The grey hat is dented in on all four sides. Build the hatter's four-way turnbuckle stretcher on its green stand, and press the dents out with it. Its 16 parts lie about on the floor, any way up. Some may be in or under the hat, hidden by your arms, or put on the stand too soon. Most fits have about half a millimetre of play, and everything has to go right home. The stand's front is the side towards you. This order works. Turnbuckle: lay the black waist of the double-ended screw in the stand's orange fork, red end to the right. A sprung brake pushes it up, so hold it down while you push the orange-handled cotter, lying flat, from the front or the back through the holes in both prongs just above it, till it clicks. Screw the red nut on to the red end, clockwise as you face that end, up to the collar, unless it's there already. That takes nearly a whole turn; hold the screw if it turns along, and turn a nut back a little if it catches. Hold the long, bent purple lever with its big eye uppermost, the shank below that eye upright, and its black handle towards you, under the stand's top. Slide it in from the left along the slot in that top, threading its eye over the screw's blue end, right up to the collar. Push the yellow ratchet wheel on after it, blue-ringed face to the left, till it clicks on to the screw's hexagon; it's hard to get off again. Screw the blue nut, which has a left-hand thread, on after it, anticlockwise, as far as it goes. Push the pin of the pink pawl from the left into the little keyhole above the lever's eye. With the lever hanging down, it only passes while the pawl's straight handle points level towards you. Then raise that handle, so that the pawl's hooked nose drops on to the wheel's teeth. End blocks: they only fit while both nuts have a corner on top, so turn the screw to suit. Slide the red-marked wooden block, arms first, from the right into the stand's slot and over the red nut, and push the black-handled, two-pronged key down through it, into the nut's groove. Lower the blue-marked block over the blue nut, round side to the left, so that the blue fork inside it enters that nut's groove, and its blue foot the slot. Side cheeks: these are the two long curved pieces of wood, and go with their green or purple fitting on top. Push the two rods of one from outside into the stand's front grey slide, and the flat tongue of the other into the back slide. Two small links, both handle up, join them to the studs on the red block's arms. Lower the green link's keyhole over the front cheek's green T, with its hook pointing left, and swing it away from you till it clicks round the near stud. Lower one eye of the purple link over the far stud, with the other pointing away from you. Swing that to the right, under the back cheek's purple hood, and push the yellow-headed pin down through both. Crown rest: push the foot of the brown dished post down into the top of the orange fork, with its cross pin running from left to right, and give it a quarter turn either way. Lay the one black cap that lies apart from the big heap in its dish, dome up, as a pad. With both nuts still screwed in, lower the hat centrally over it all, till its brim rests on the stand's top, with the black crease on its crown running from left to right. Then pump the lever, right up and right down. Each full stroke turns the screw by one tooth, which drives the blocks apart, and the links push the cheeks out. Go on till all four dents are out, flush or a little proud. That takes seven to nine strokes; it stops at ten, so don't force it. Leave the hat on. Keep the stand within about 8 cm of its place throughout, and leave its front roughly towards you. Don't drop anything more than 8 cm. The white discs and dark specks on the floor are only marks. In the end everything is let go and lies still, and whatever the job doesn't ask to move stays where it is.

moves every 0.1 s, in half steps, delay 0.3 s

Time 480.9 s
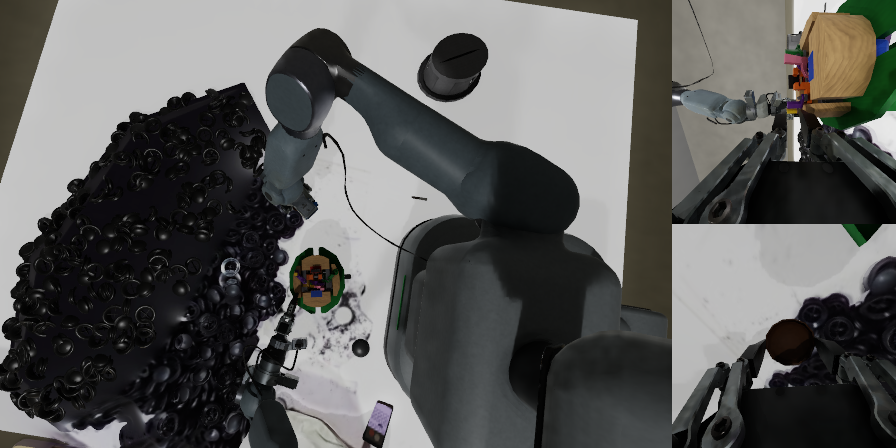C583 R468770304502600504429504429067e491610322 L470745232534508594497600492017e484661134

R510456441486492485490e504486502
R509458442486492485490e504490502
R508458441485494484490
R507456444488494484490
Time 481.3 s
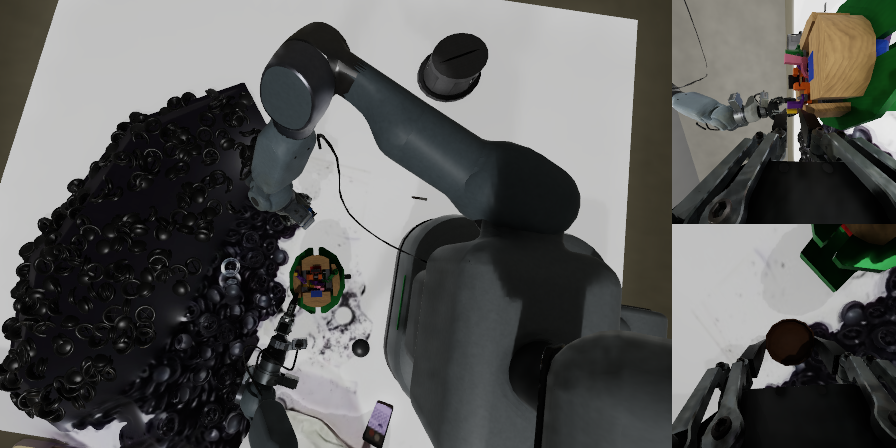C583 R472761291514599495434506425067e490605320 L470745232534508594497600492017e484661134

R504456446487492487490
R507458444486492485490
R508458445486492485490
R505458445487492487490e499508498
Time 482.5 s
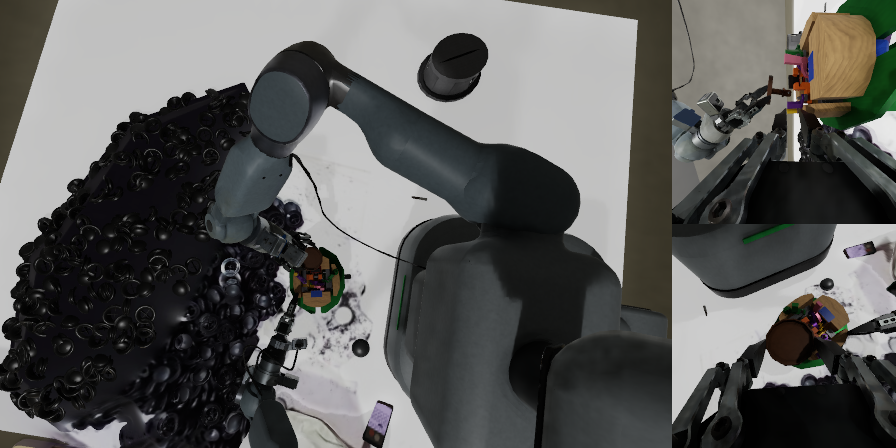C583 R482735255552581473450503413067e487606315 L470745232534508594497600492017e484661134

R501490464492496491490e499542498
R496512490e508546516
R498518497
R497512495
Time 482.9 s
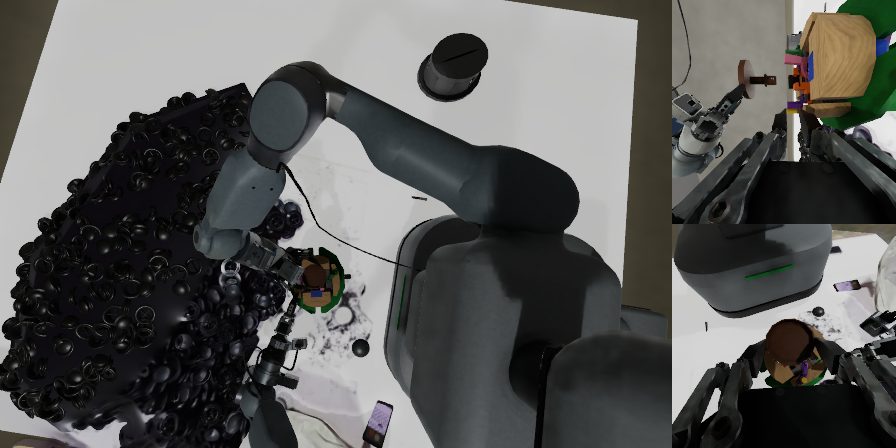C583 R485727243562572469455500411067e486613313 L470745232534508594497600492017e484661134

R496512498
R496514498e507526507
R498514497e507530507
R499508498
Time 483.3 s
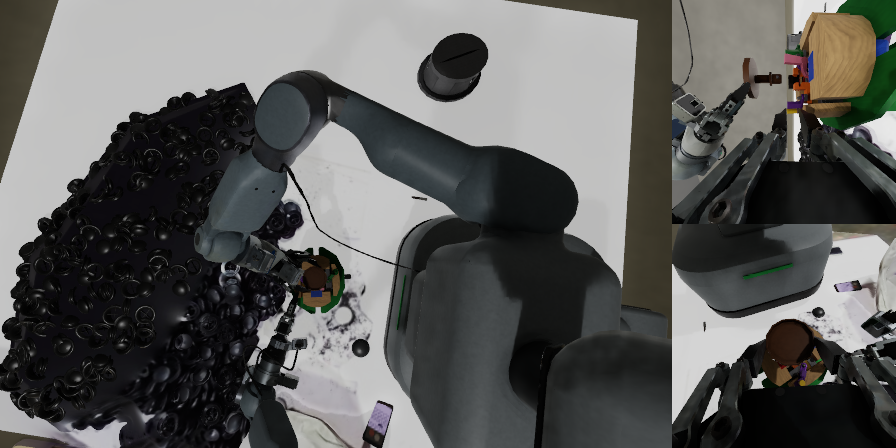C583 R485730242563571469455500411067e487619315 L470745232534508594497600492017e484661134

R496502500
R495502503
R497502502
hold
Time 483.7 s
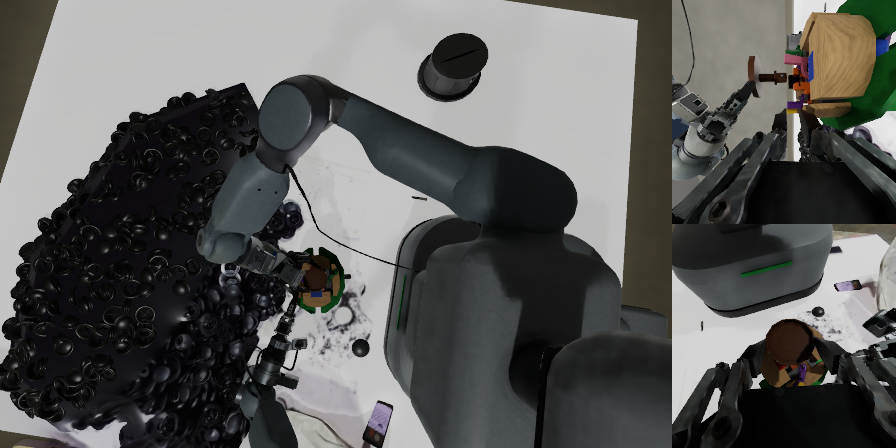C583 R485732241563571468455500411067e487622315 L470745232534508594497600492017e484661134

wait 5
R498502504501510497490
R497504507502520496490
R499510506502514499490
R506512501
R505512497
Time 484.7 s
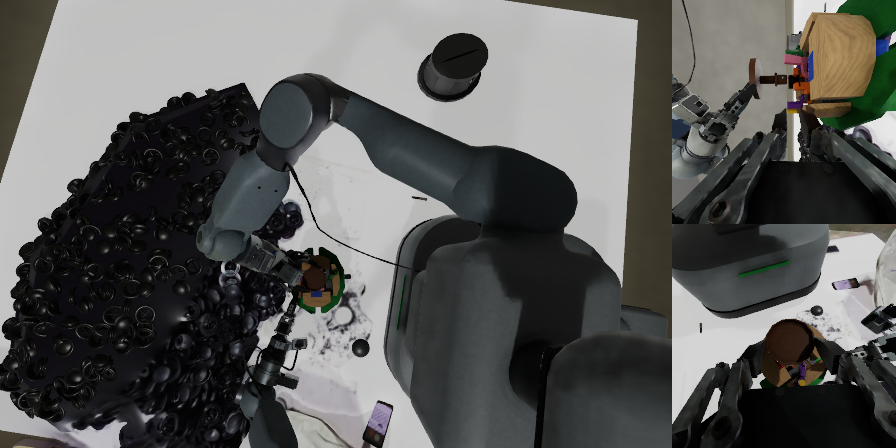C583 R484732242562571466451501413067e488623316 L470745232534508594497600492017e484661134

R503508498
Re504510502
Re503510505
hold
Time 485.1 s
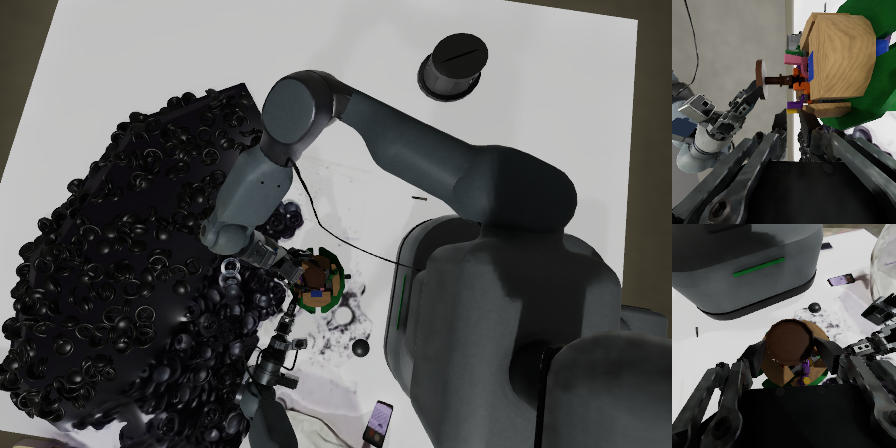C583 R485734242561571463447501415067e489624318 L470745232534508594497600492017e484661134

hold
hold
hold
hold
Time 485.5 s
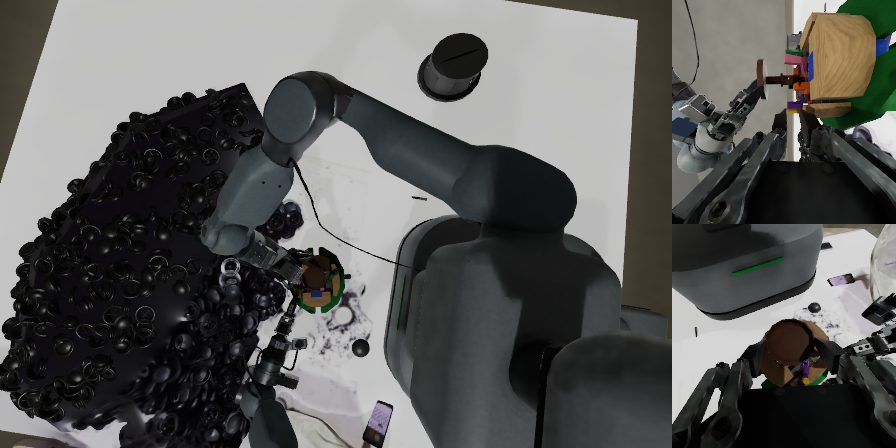C583 R485734242560571463447501415067e489625318 L470745232534508594497600492017e484661134

R503502501502498499490
R503504501
R501508497
R500510500
R502510499
R500508500
hold
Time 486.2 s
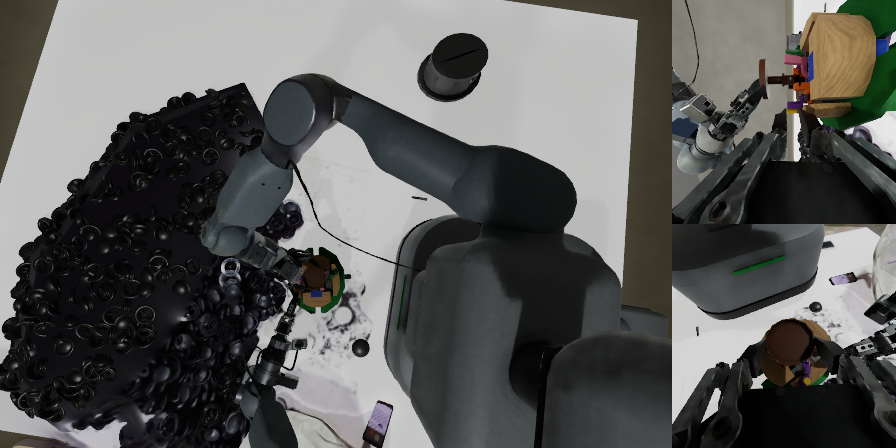C583 R485735242561571464448502415067e489626318 L470745232534508594497600492017e484661134

hold
hold
hold
R499506498
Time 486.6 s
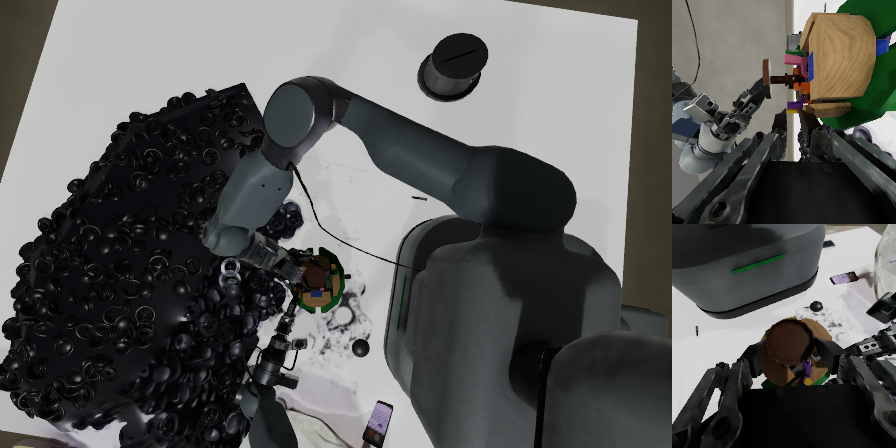C583 R485736242561571465448502415067e489627317 L470745232534508594497600492017e484661134

R500510500501498502490
R500510500
R500510500
R500512500
R500512500e505518504
R500506500e506516506
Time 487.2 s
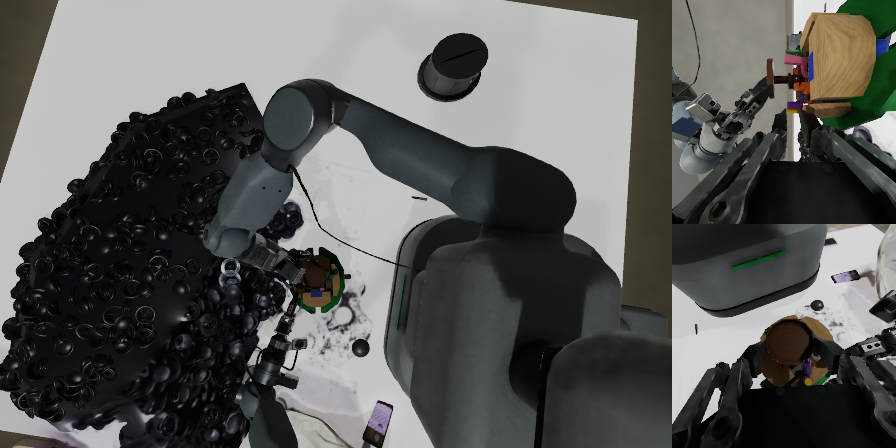C583 R485738242561571465449502414067e489627316 L470745232534508594497600492017e484661134

R500504500
R500504500
R500504500
R500504500
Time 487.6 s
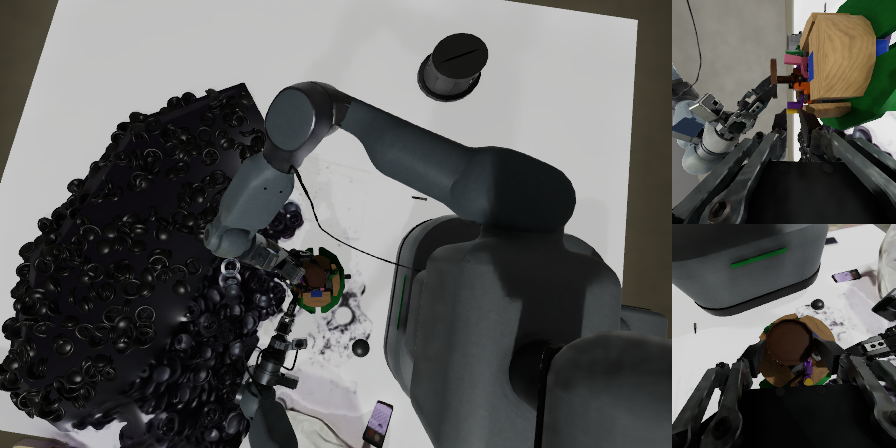C583 R485739242561571466449502414067e490629317 L470745232534508594497600492017e484661134

R500504500
R500504500
R500504500
R500504500
R500504500
R500504500
R500504500
R500504500
R500504500500514500490
R498504501499526498490
R500504500497532499490
R499504498500532500490
R499504498500532500490
R499504498500532500490e541508550
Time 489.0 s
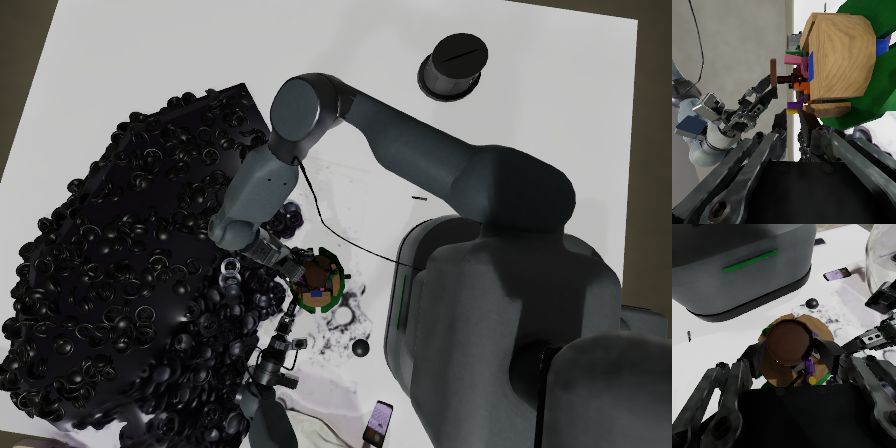C583 R485739242557570458439502420067e492629322 L470745232534508594497600492017e484661134

R499504498501532502490e544508550
R499502498501532502490
R499502498501532502490
R499504498500532500490
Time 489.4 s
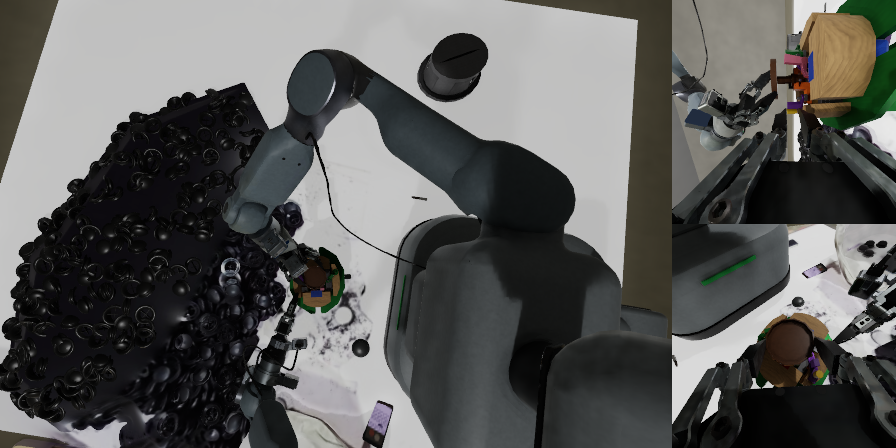C583 R485739242546570446423502436067e499629331 L470745232534508594497600492017e484661134

R499504498500532500490
R499504498501532502490
R499502498501532502490
R497502499500532500490
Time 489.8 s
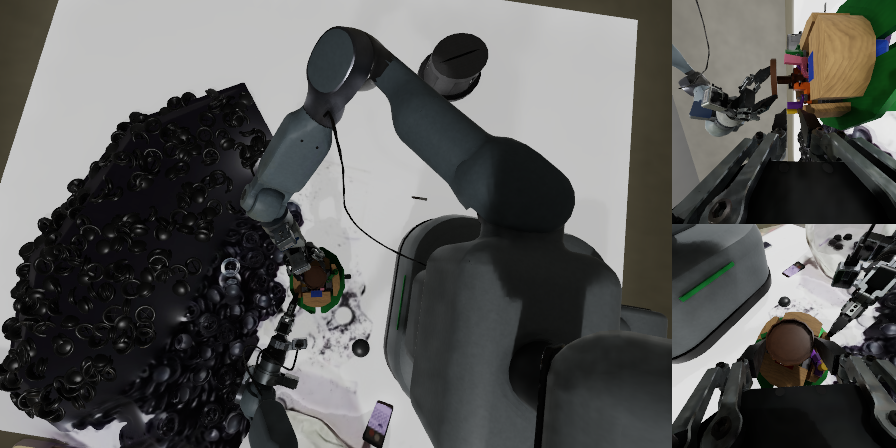C583 R484739242533570437411502455067e508629340 L470745232534508594497600492017e484661134

R497504499500532500490
R497504499501532502490e550512530
R497502499501532502490e550514527
R497502499501532502490
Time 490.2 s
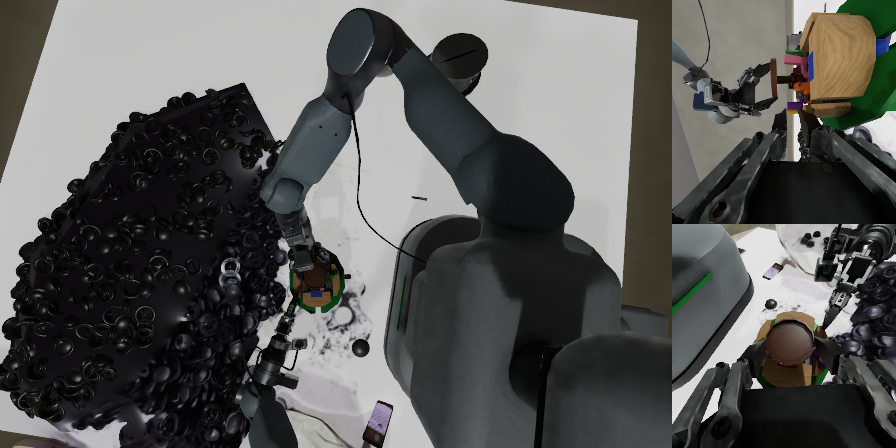C583 R484739242518570431403502477067e516629346 L470745232534508594497600492017e484661134

R497502499501532502490
R497502499500532500490
R497502499500532500490
R497502499501530502490
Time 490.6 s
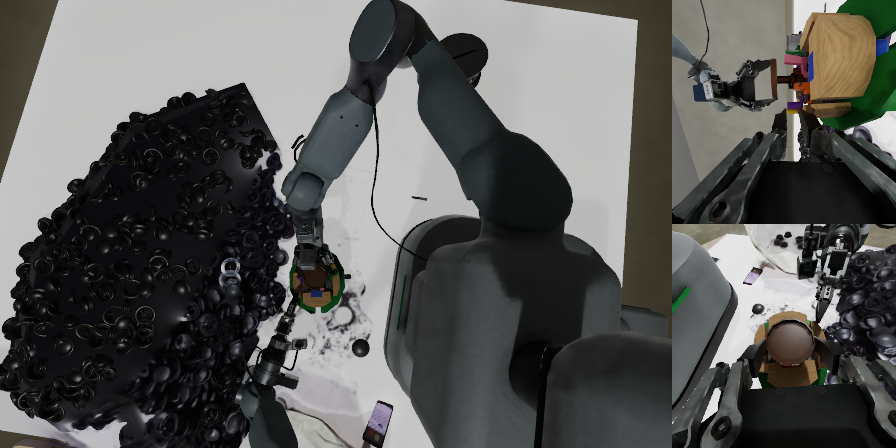C583 R484739242502571429400502499067e526630352 L470745232534508594497600492017e484661134

R496502500501530502490
R496502500501532502490
R496502500501532502490e536518508
R497502502501532502490e535520506
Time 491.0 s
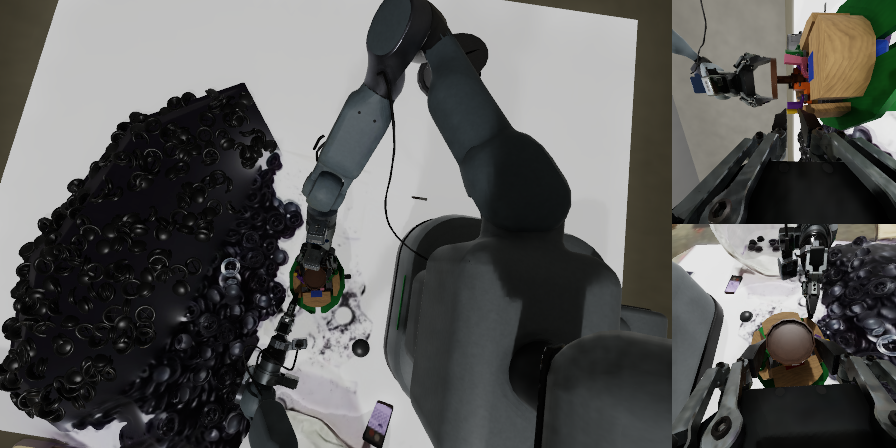C583 R484739242486571430402502521067e533631355 L470745232534508594497600492017e484661134

R497502502502532499490
R497504502502532499490
R497502502501518502490
R498502504
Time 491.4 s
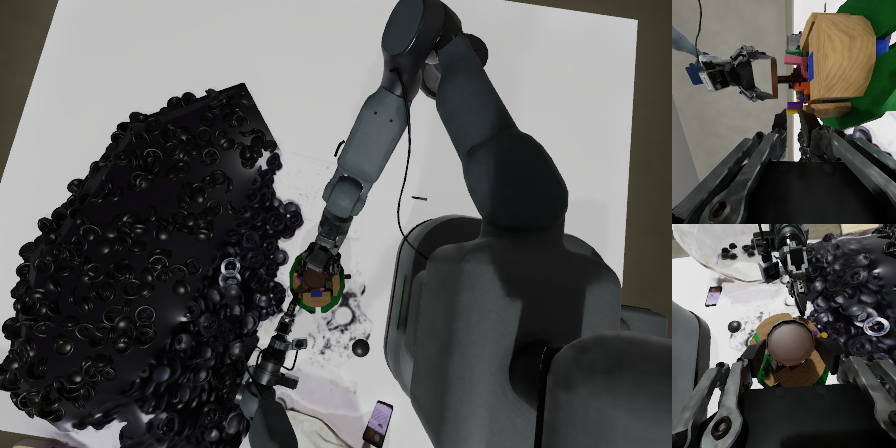C583 R484739242473570434408502540067e540634356 L470745232534508594497600492017e484661134

R498502504
R498502504
R498502504
R498502504
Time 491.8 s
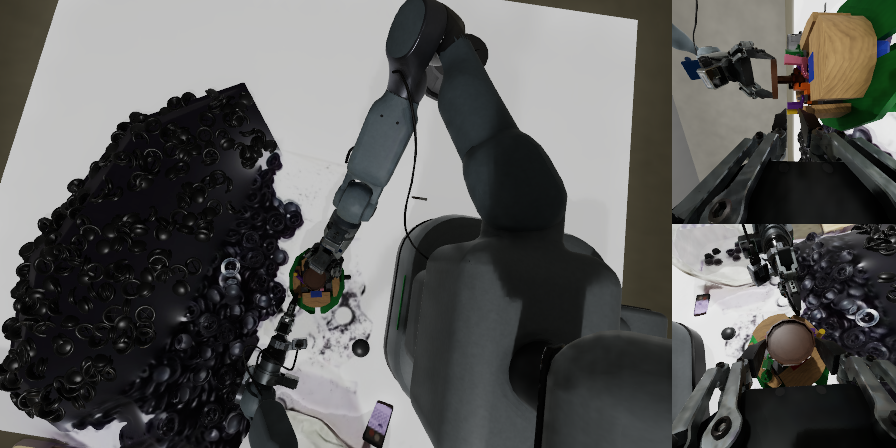C583 R483739241464571439415502552067e542636356 L470745232534508594497600492017e484661134

R498502504
R498502504
R498502504
R498502504
R498502504
R498502504
R498502504
R498502504502502499514
R498502504502502499510
R498502504500500500508
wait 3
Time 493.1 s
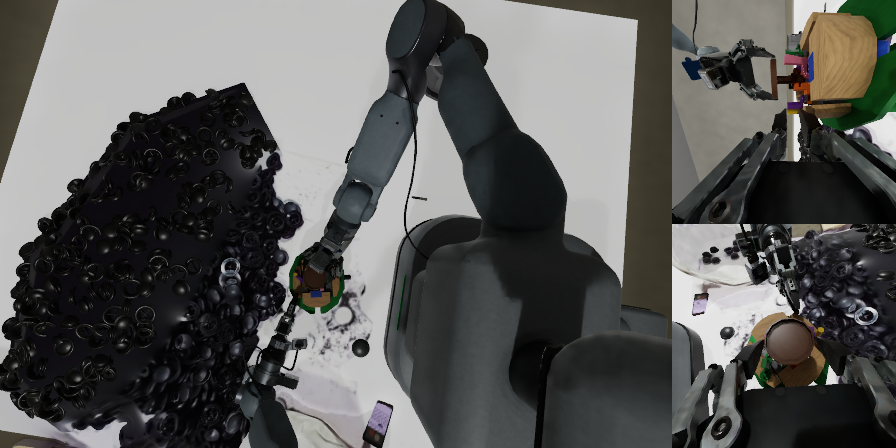C583 R483740242464571440415502553075e542636356 L470745232534508594497600492017e484661134

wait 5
L516500480497506514500
L531498464494514528500
L537494458494518532500
L540490463496520531500
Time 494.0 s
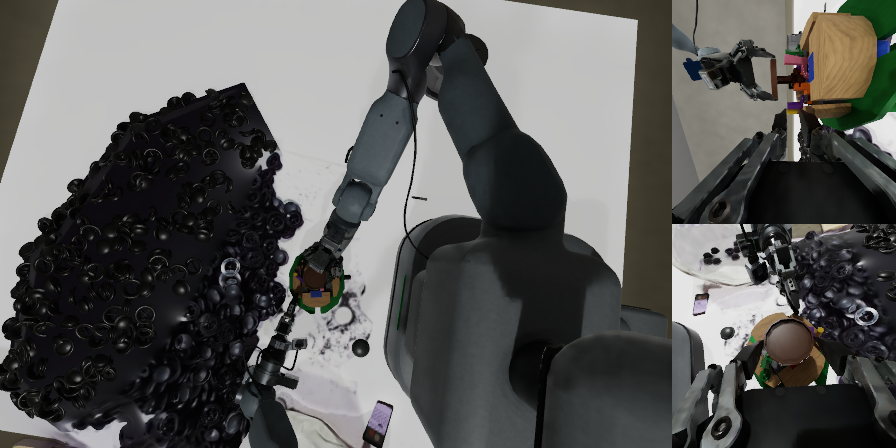C583 R483740242464571439415502552076e542635356 L471745231534510594495600492017e484660133

L542494462496520531500
L539496461496520531500
L540502463496518531500
L540508463496518531500
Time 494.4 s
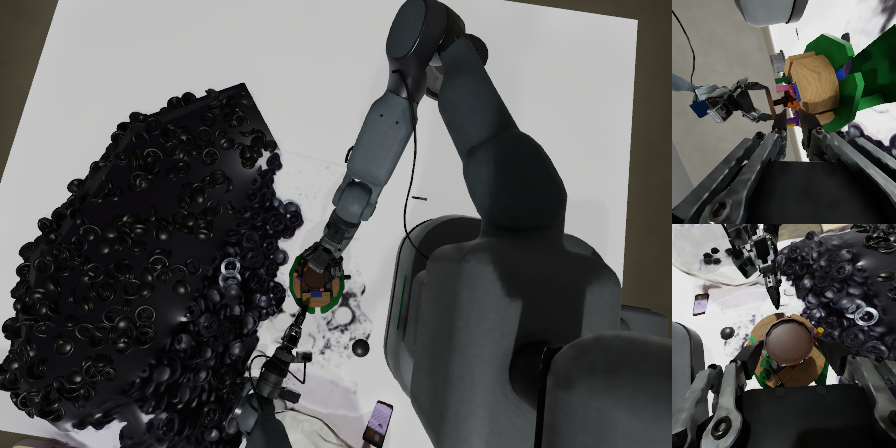C583 R483740242464571439415502552076e542635356 L478745222542523588471595489017e484652124

L544516461495520529540
L542520462496520531540
L540522463496518531540e524478466
L542522462495518529529e525480465
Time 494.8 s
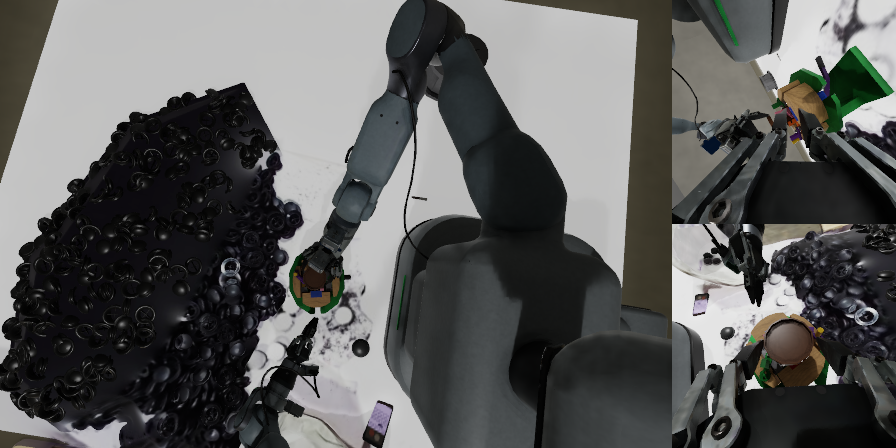C583 R483740242464571439415502552076e542635356 L485748212546537580448585491022e486644116

L540520465496518531517
L539520464496518531507
L542520462495518529500
L542522462495518529500
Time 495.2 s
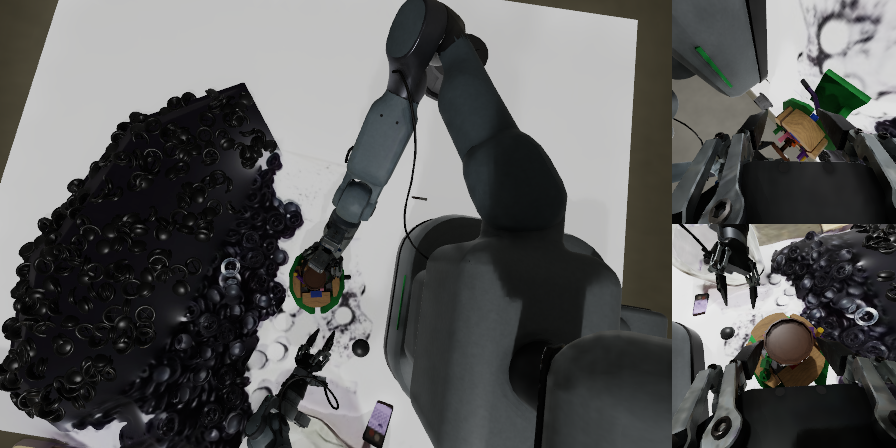C583 R483740242464571439415502552076e542635356 L493754203546552572428569496071e490639110

L543520463498520530500
L543522463498520530500
L541526464495518529500
L542530466495516529500
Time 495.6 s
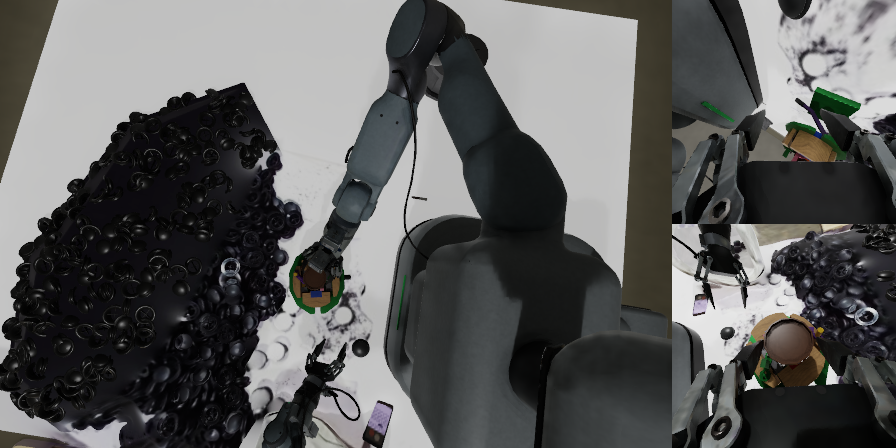C583 R483740242464571439415502552076e542635356 L500760194541566563414550504075e495634104

L542534469497516528500
L543540468496516524500
L541542467496516524500
L536542468496514524500
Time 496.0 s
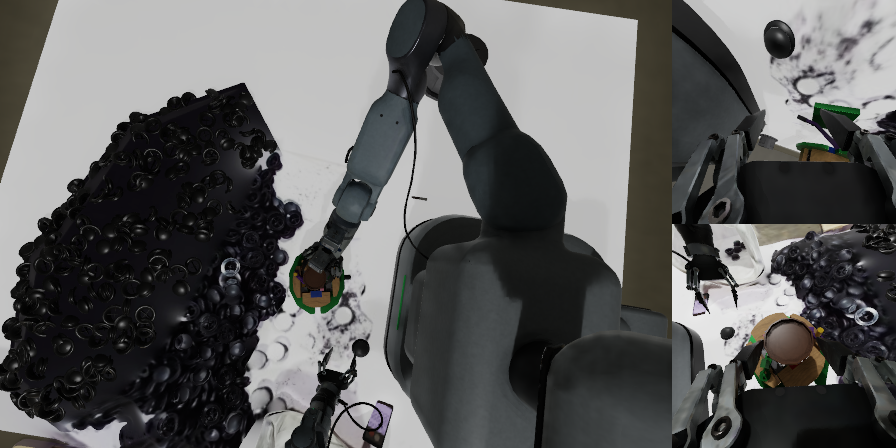C583 R483740242464571439415502552076e542635356 L506767185532577555405529514075e501631099

L529526482498508511500
L526522486498508508500
L516526485498508515500
L523526481498508511500
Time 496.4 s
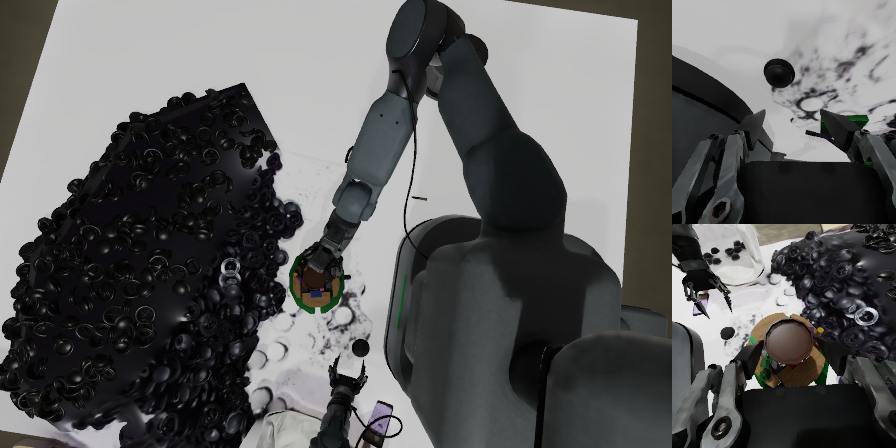C583 R483740242464571439415502552076e542635356 L513776178523584550404513524075e504632098

L522518486498506508500e480502513
L512518493499504506500e470502519
L512516497499504503500
L503516498498502504500
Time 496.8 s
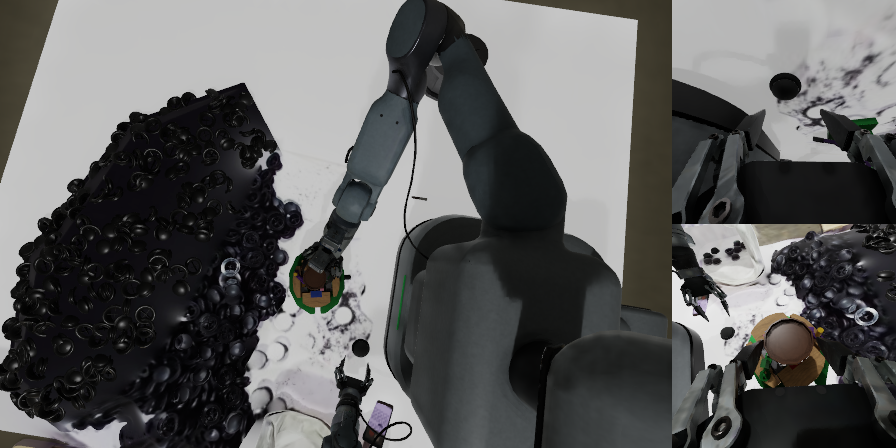C583 R483740242464571439415502552076e542635356 L516780175518586547404504528075e504634098

L508514497498502504500e472506523
L507514500499504503500e463506528
L507514496
L501512494499502503500
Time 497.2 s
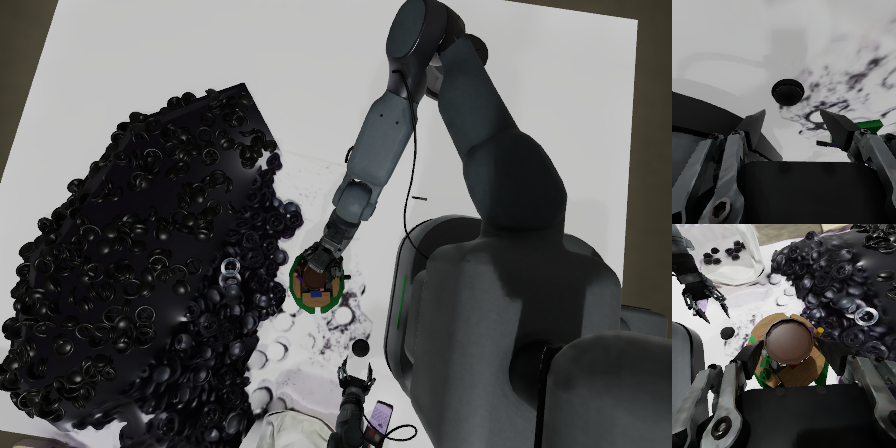C583 R483740242464571439415502552076e542635356 L518783174516587546405501530075e500635101

L501506497e482502516
L503502498e481500515
hold
hold
